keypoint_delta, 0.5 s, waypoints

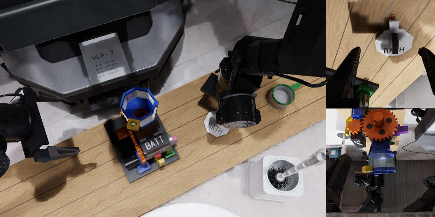R -180 534 170, 57 79 23, -40 2 92, 100. L 143 693 271, 6 100 5, 81 -2 -58, 71. Camera 912, 0 94 35, 100 0 0

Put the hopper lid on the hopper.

R500500500502500496498500504 L509506486488502498486499478
